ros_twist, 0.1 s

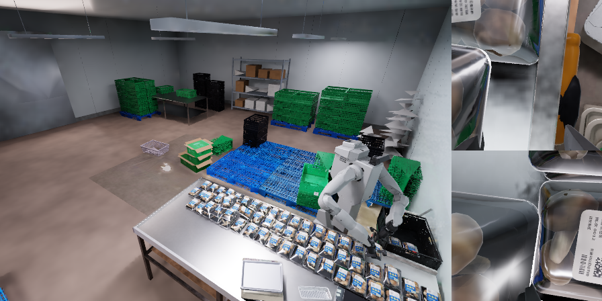R 491 -377 100, 22 37 -90, 55 -81 -19, 0. L 402 -195 91, -21 -39 -90, -55 80 -22, 53. Base. Camera 959 -2043 1727, -79 42 -45, 47 88 0

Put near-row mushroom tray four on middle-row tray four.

right_twist: {linear: {x: 0.091, y: -0.152, z: 0.008}, angular: {x: -0.13, y: -0.05, z: 0.00}}
right_gripper: {position: 0.000}
left_twist: {linear: {x: 0.095, y: -0.081, z: -0.031}, angular: {x: 0.08, y: 0.01, z: 0.04}}
left_gripper: {position: 0.054}
cmd_vel: {linear: {x: 0.000, y: 0.000}, angular: {z: 0.00}}
